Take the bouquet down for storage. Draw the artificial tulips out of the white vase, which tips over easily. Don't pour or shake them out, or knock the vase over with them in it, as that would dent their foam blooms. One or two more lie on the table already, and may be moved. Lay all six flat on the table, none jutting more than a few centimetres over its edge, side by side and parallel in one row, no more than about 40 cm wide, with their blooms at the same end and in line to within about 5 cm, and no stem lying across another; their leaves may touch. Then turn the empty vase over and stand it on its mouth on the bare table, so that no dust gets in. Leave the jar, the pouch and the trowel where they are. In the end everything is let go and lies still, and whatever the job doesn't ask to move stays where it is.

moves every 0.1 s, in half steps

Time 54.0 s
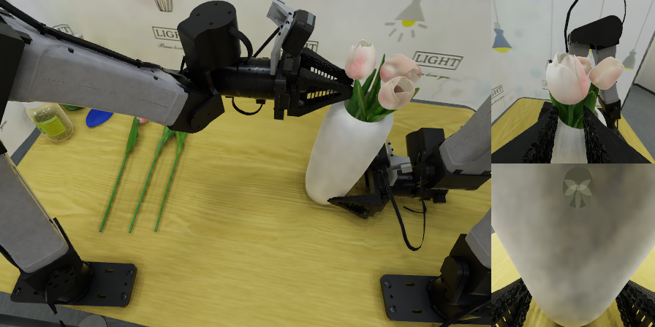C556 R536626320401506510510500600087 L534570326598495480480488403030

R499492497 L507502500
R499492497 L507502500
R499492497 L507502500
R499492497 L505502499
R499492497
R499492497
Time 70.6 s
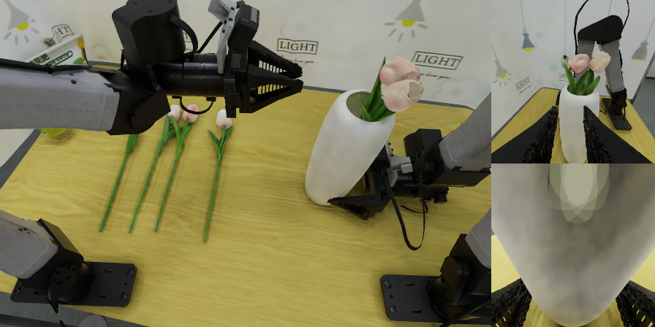C556 R536626320401506509509502600087 L516568327600503495495496400031

R500492500 L502504497
R500492500
R500492500
R500494500 L501504498
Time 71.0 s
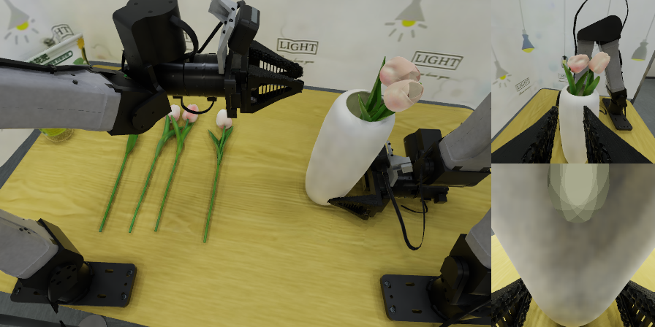C556 R536626320401506509509502600087 L517568327600502495495497400031

R500494500 L501504498
R500494500 L501504498
R500492500 L501504498
R500492500 L501506498
R500492500 L500506500
R500492500 L500504500
R500492500 L500504500
R500492500
R500492500
R500492500 L519504499496500502500
R500492500 L539504500491498504500
R500492500 L555502501485496505496
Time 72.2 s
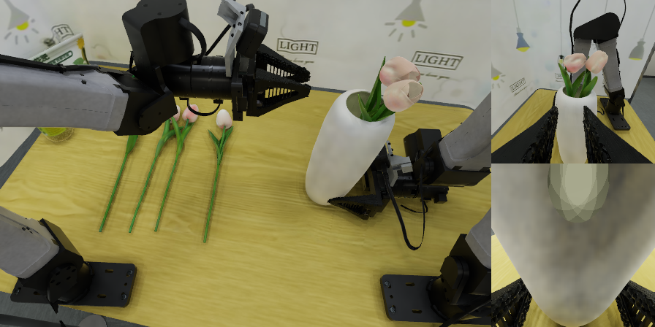C556 R536626320401506509509502600087 L520569325600503492492497400030

R500494500 L559502506482490508500
R500494500 L557508514475482511500
R500494500 L556516518468476516500
R500492500 L558522519469478517500
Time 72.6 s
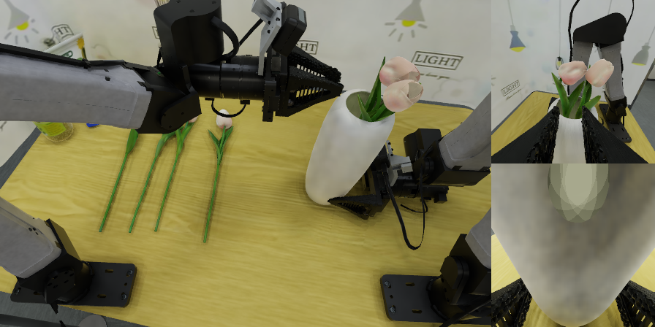C556 R536626320401506509509501600087 L530567324600504493494492401028

R501492498 L559524522475482516500
R499492497 L554526522480488514500
R499494497 L551524520484492512500
R499492497 L541522517486496508500
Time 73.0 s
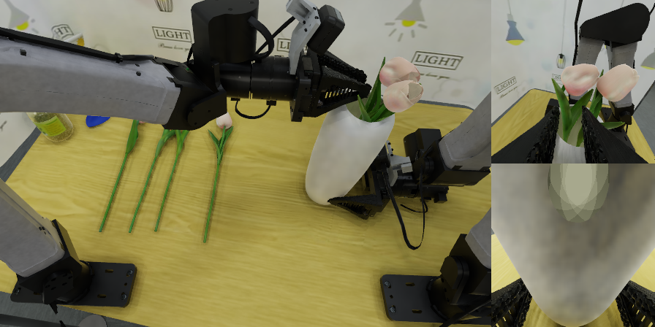C556 R536626320401506509509501600087 L539569325600507495496487401028

R501492498 L536516514487496506500
R501494498 L525514512489496507500
R499492497 L520510509490496506500
R499492497 L511508509490494506500
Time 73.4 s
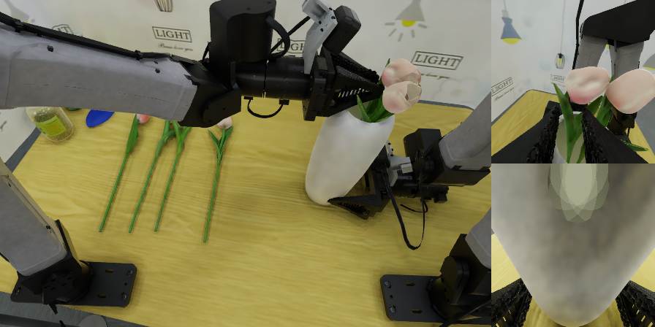C556 R536626320401506509509501600087 L543570325599507493494486401028

R499492497 L507510508490494506500
R499492497 L504512509490494506500
R500492500 L503512511490494506500
R500492500 L503512511490494506500
R500492500 L503512511490494506500
